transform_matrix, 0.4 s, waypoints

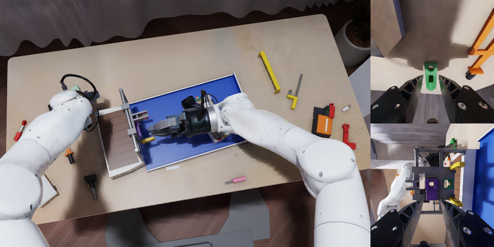R 440 67 142, -4 100 -1, 0 -1 -100, 38. L 631 316 32, 53 18 -83, -31 95 1, 31. Camera 172 15 999, 31 -4 -95, -14 -99 0
right matrix: 0.999 -0.002 -0.045 0.440 0.045 -0.010 0.999 0.067 -0.003 -1.000 -0.010 0.142; gripper: 0.038
left matrix: -0.789 -0.311 0.529 0.631 -0.254 0.950 0.181 0.316 -0.559 0.008 -0.829 0.032; gripper: 0.031

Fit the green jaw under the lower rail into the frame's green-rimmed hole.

right matrix: 0.999 -0.002 -0.046 0.440 0.046 -0.010 0.999 0.066 -0.002 -1.000 -0.010 0.142; gripper: 0.037
left matrix: -0.786 -0.312 0.534 0.633 -0.259 0.950 0.173 0.315 -0.561 -0.002 -0.828 0.030; gripper: 0.000
